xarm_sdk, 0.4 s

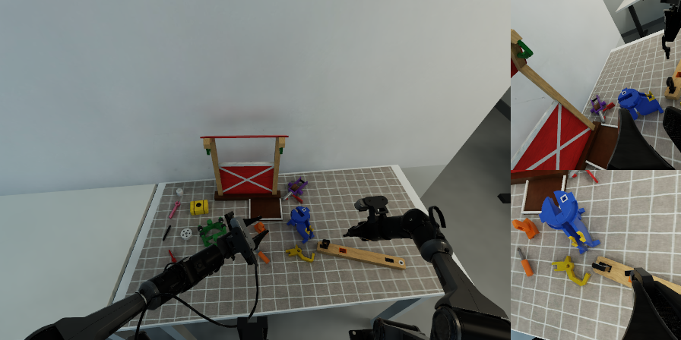R 276 -292 159, 43 24 -87, 16 -97 -19, 8. L 265 9 243, 58 -79 -22, -75 -40 -52, 34. Camera -101 43 889, 67 -4 -75, -6 -100 0
right.set_servo_cartesian([276.4, -292.0, 158.6, -167.6, -26.9, 3.9])
right.set_gripper_position(66)
left.set_servo_cartesian([265.3, 9.0, 243.3, -113.1, -55.2, -124.3])
left.set_gripper_position(289)

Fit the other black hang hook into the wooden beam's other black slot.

right.set_servo_cartesian([236.3, -404.9, 120.9, -177.2, -15.9, -12.4])
right.set_gripper_position(0)
left.set_servo_cartesian([264.7, 11.5, 234.6, -114.4, -53.0, -123.4])
left.set_gripper_position(285)
